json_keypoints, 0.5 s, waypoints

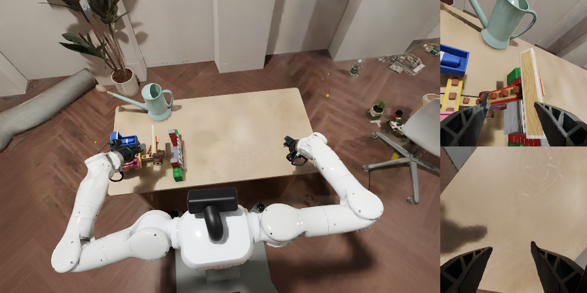R 432 -394 152, 41 10 -91, 64 67 37, 46. L 435 345 247, 66 -37 -65, 4 -85 52, 53. Camera -138 -21 1304, 46 -1 -89, -6 -100 -2
{"right": {"points": [382.6, -406.5, 260.3, 410.9, -416.3, 139.5, 453.2, -371.9, 163.8]}, "left": {"points": [355.2, 389.0, 325.2, 436.0, 313.5, 265.9, 433.4, 376.3, 227.9]}}

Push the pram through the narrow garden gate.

{"right": {"points": [382.6, -406.5, 260.2, 410.5, -416.7, 139.3, 453.6, -371.6, 164.0]}, "left": {"points": [326.9, 410.2, 305.4, 401.2, 314.9, 272.2, 399.1, 360.4, 215.9]}}
